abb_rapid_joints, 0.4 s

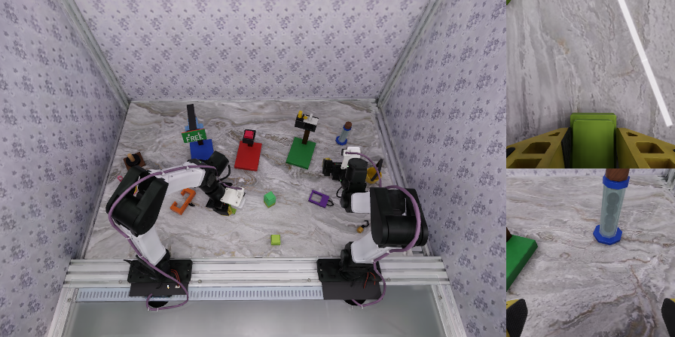R joints -3 88 21 41 2 -1, 379 -331 70, 89 -9 -45, -8 -100 4, 93. L joints -33 100 54 -37 28 78, 217 82 16, -17 -43 -89, -94 35 1, 31. Camera -169 -1 957, 50 0 -86, 0 -100 -1
T_ROB_R: MoveAbsJ [-3.0,88.2,20.6,41.3,2.2,-1.0], vmax, fine, tool0;
T_ROB_R: g_MoveTo 93.0;
T_ROB_L: MoveAbsJ [-33.2,100.4,53.7,-37.5,27.7,77.8], vmax, fine, tool0;
T_ROB_L: g_MoveTo 30.5;

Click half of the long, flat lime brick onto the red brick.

T_ROB_L: MoveAbsJ [-34.4,94.4,62.7,-50.3,23.7,73.8], vmax, fine, tool0;
T_ROB_L: g_MoveTo 19.1;
